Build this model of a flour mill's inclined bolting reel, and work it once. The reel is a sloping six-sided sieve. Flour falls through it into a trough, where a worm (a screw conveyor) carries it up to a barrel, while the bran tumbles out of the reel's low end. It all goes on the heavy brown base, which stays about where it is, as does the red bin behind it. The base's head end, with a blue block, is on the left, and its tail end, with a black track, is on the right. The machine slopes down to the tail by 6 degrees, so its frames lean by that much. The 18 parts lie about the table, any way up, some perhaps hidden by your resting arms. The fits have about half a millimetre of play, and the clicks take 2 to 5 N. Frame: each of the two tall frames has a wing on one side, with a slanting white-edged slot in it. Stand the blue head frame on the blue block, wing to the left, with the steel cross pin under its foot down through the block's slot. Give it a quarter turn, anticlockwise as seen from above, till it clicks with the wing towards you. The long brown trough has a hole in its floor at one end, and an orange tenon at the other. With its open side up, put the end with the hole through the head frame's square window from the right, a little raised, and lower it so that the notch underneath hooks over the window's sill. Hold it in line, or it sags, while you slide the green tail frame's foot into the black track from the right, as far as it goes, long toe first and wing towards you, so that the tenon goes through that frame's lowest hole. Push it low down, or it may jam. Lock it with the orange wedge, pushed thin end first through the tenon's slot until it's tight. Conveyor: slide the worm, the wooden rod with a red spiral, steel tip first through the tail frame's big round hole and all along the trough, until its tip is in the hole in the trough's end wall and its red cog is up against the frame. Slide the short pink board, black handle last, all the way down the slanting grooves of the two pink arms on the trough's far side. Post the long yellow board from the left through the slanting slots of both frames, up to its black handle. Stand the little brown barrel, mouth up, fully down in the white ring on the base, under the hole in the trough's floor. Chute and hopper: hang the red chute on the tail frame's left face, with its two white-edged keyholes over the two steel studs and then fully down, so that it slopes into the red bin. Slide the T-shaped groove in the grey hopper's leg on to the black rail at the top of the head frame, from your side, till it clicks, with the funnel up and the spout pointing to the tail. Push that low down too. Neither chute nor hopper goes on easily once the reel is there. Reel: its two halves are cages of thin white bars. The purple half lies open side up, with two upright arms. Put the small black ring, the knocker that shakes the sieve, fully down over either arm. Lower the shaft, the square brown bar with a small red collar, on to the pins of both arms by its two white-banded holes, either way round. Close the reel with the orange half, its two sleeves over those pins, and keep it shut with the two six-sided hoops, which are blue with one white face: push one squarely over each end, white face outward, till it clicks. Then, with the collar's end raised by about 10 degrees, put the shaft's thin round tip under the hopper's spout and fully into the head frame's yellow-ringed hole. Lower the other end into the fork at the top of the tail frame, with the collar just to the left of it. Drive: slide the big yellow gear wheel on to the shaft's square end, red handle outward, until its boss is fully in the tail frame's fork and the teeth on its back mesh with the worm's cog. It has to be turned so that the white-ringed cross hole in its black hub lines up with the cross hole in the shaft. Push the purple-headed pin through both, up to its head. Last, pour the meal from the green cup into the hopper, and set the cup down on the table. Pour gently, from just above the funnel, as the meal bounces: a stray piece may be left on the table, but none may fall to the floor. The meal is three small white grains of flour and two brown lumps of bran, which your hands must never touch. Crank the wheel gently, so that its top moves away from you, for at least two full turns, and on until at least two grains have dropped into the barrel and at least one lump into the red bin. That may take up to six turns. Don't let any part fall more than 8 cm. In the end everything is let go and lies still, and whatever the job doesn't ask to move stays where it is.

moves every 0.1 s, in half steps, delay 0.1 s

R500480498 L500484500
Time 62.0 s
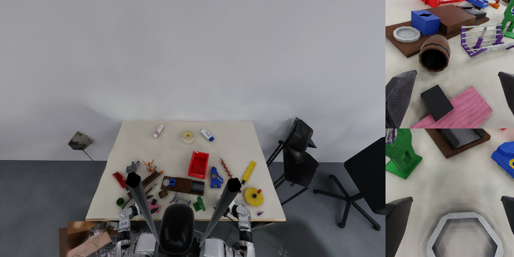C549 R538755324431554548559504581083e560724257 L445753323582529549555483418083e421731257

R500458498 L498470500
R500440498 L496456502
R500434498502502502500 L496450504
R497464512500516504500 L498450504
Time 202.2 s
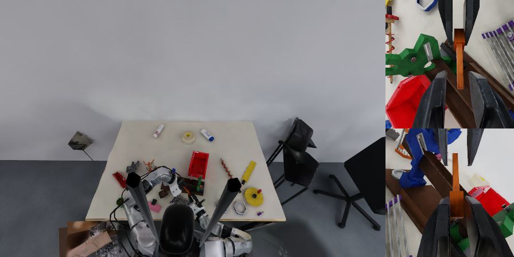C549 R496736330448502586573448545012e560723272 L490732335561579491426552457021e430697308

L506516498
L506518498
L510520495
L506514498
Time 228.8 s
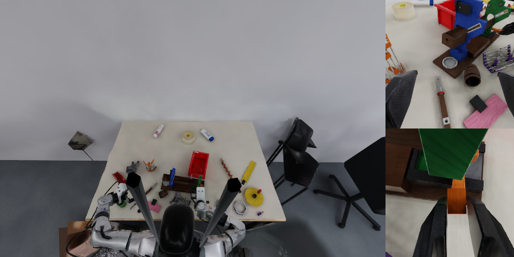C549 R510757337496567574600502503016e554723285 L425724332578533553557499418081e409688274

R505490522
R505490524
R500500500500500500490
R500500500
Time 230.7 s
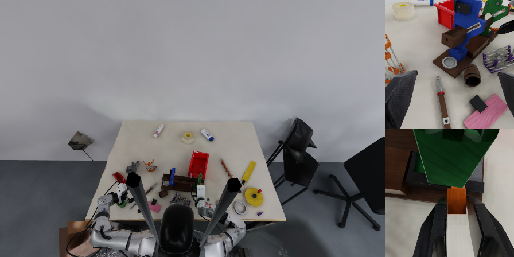C549 R511757340495568573600502505016e555722286 L425724332578533553557499418081e409688274

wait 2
R500500498
R500500494
R499500488
R499500482
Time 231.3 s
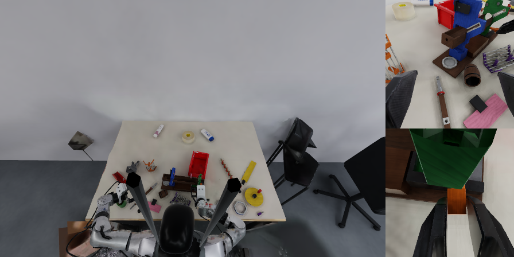C549 R511757339495567574600502505016e555722285 L425724332578533553557499418081e409688274

R499498478
R497500478
R499500482
R499500484
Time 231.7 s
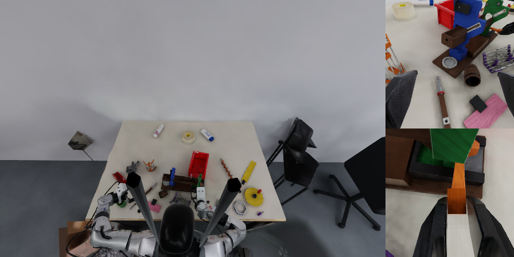C549 R510757336495568574600502505016e555722284 L425724332578533553557499418081e409688274

R501500482
R501500480
R503502480
R503504480
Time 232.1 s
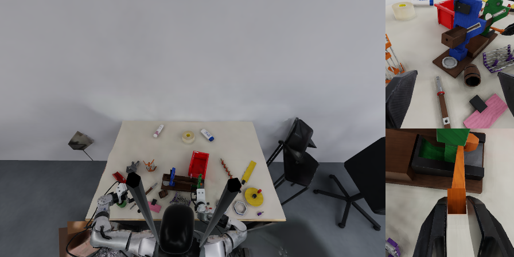C549 R510757334494567574600502505016e556722283 L425724332578533553557499418081e409688274

R503504478
R503506476
R503504478
R503504484
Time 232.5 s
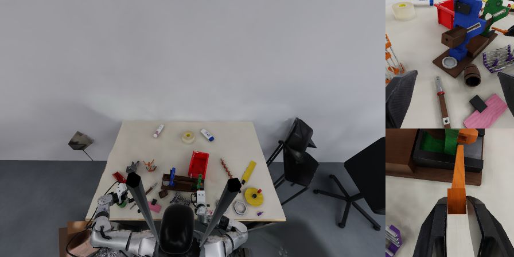C549 R511757331494567574600502505016e556723281 L425724332578533553557499418081e409688274

R501504488
R502506492
R502506492
R502508492
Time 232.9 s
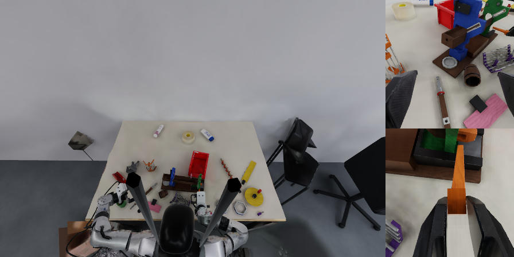C549 R511756331494566575600502506016e557723281 L425724332578533553557499418081e409688274

R502508492
R502504494
hold
hold
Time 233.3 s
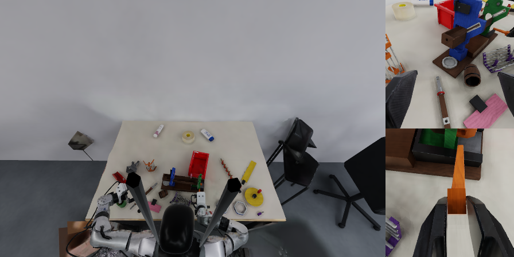C549 R511757330494567574600502506016e557723280 L425724332578533553557499418081e409688274

hold
hold
R528490507504502492490 L514508501497504490460
R555478513509506482490 L528518505493506480460
